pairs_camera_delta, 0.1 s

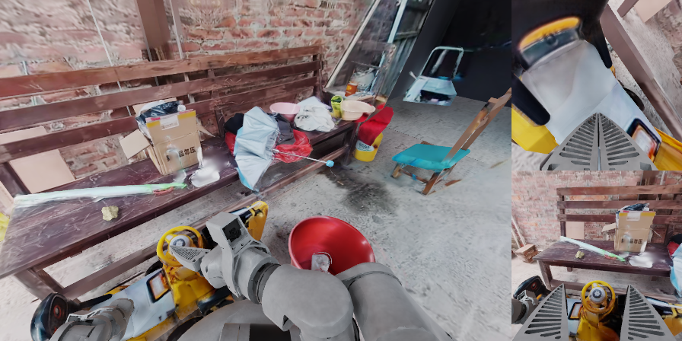R -142 152 491, -66 -5 75, 70 -42 58, 103. L -432 478 708, -23 40 89, 10 -90 43, 0. Base. Camera 1059, 0 -80 -59

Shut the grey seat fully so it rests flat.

R: position x=+0 y=+0 z=+0 rotation rx=+0.1 ry=-0.1 rz=+0.0 grip=+1 | L: position x=-1 y=+0 z=+2 rotation rx=+0.3 ry=+0.0 rz=+0.1 | base forward=+0 left=+0 turn_left=+0.0
